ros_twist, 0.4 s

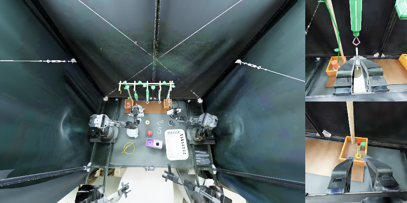R 297 -204 104, 85 18 -49, 21 -98 0, 23. L 232 168 219, 98 3 -18, 4 -100 1, 3. Camera -217 19 1254, 44 -1 -90, 2 -100 2

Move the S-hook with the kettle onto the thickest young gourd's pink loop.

right_twist: {linear: {x: 0.000, y: 0.000, z: 0.000}, angular: {x: 0.00, y: 0.00, z: 0.00}}
right_gripper: {position: 0.023}
left_twist: {linear: {x: -0.001, y: -0.001, z: 0.001}, angular: {x: 0.00, y: 0.00, z: 0.00}}
left_gripper: {position: 0.000}
